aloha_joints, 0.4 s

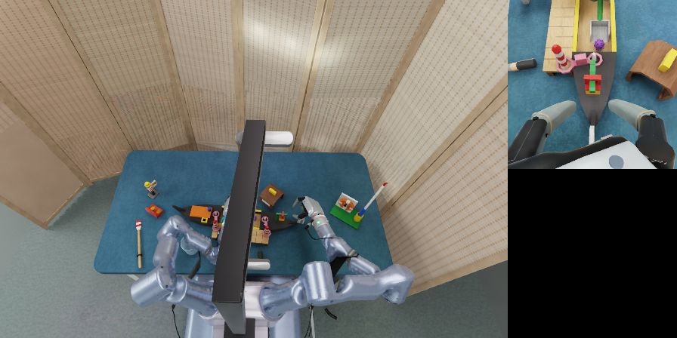R joints 4 -73 54 -125 -14 37 -57, 378 -223 178, 4 66 -75, 100 -8 -3, 34, tips 3 71 132, 5 128 139, -7 87 84, -25 86 81, -44 91 80. L joints -69 -112 -17 -91 19 88 78, 417 50 68, 20 9 -98, 94 -29 17, 14, tips -1 74 134, 1 113 141, 11 83 87, 29 83 82, 48 89 80. Camera -164 -31 1333, 55 0 -83, 2 -100 2
[-1.201, -1.950, -0.293, -1.591, 0.329, 1.542, 1.360, 0.14, -0.001, 0.074, 0.134, 0.001, 0.113, 0.141, 0.011, 0.083, 0.087, 0.029, 0.083, 0.082, 0.048, 0.089, 0.080, 0.071, -1.272, 0.940, -2.190, -0.241, 0.643, -0.987, 0.34, 0.003, 0.071, 0.132, 0.005, 0.128, 0.139, -0.007, 0.087, 0.084, -0.025, 0.086, 0.081, -0.044, 0.091, 0.080]

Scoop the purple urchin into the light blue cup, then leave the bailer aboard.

[-1.244, -2.027, -0.343, -1.513, 0.322, 1.530, 1.353, 0.00, -0.001, 0.074, 0.134, 0.001, 0.113, 0.141, 0.011, 0.083, 0.087, 0.029, 0.083, 0.082, 0.048, 0.089, 0.080, 0.071, -1.272, 0.940, -2.190, -0.241, 0.643, -0.987, 0.40, 0.003, 0.071, 0.132, 0.005, 0.127, 0.139, -0.007, 0.087, 0.084, -0.025, 0.086, 0.081, -0.044, 0.091, 0.080]
